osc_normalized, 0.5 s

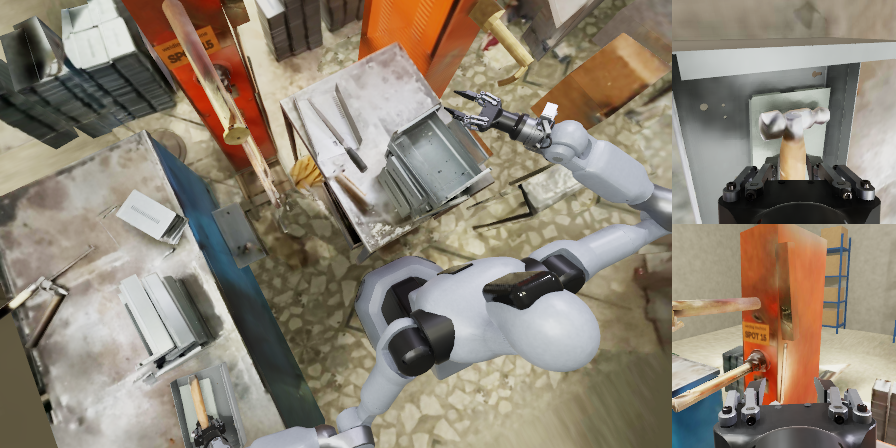R 518 -184 422, 81 56 -17, 56 -83 0, 56. L 1 898 34, 34 43 -84, 8 87 48, 29. Camera 215 306 1267, 16 -7 -99, -43 -90 0

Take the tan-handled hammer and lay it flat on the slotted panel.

[0.000, 0.000, 0.000, 0.000, 0.000, 0.000, -0.25, -0.005, 0.002, -0.038, 0.000, 0.000, 0.000, 1.00]
